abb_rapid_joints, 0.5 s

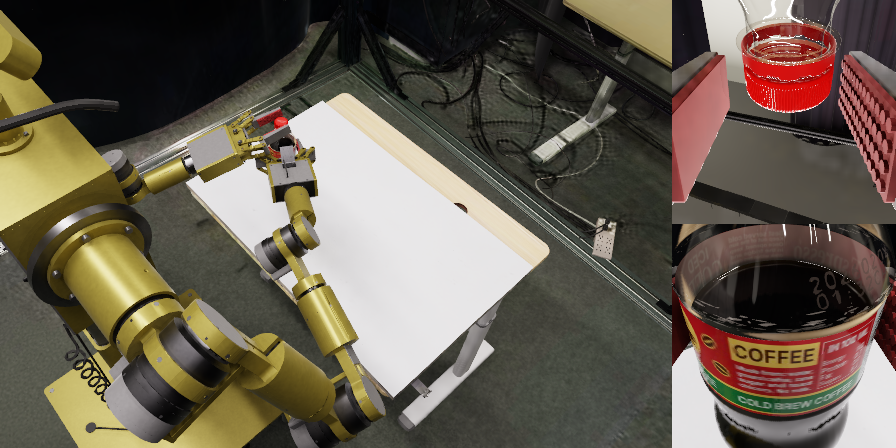R joints -69 70 -161 117 -1 -37 -151, 480 16 278, 47 81 -34, 86 -51 -1, 62. L joints -68 -102 153 -113 -71 -28 -72, 477 12 359, 91 -34 25, 35 94 1, 44. Camera -60 -743 1263, 40 43 -81, 74 -67 1
T_ROB_R: MoveAbsJ [-69.0,69.5,-161.3,117.5,-0.5,-37.4,-150.9], vmax, fine, tool0;
T_ROB_R: g_MoveTo 61.9;
T_ROB_L: MoveAbsJ [-67.7,-102.5,152.5,-113.3,-70.5,-28.4,-72.5], vmax, fine, tool0;
T_ROB_L: g_MoveTo 43.6;

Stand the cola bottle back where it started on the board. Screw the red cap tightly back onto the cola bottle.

T_ROB_R: MoveAbsJ [-68.7,69.3,-161.6,117.6,-0.8,-37.9,-150.5], vmax, fine, tool0;
T_ROB_R: g_MoveTo 21.4;
T_ROB_L: MoveAbsJ [-68.8,-100.9,152.5,-113.7,-72.4,-28.7,-72.5], vmax, fine, tool0;
T_ROB_L: g_MoveTo 18.0;
